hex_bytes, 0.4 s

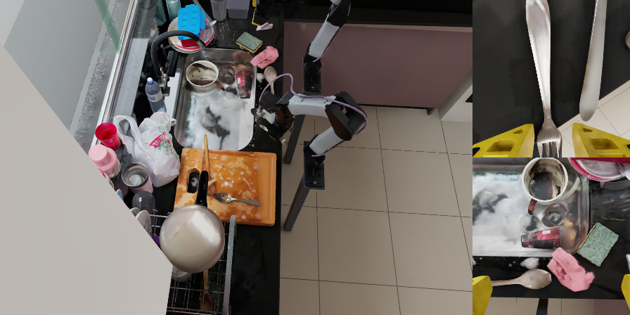R 75 1070 1179, -46 89 2, 4 -1 100, 94. L 174 1346 795, -2 99 11, 64 -8 76, 27. Camera 1379, 0 89 45, 100 0 0

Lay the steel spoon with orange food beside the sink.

80080080080080080000074D3F95AB87886A688B3E
